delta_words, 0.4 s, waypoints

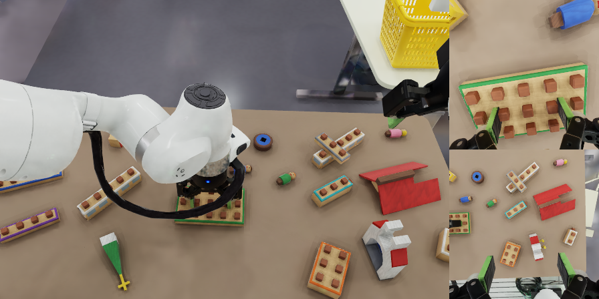R 295 409 379, 1 94 34, 100 0 -4, 87. L -33 759 443, -1 100 -1, 100 1 -5, 78. Camera 778, 0 78 62, 100 0 0

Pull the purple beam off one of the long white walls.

R right 1 down 12 away 11 tipnear 1 cw 2 tipleft 2 close 41 L right 0 tipaway 0 open 10
